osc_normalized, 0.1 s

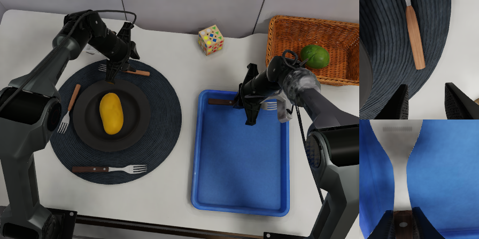R 379 -146 52, 0 30 -95, -100 -2 -1, 13. L 454 158 82, 11 -35 -93, 96 -19 19, 31. Camera 11 -20 956, 32 3 -95, 10 -99 0

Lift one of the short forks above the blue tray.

[0.001, -0.002, 0.003, -0.002, -0.004, 0.003, 1.00, 0.011, 0.025, -0.001, -0.018, 0.010, 0.043, 0.36]
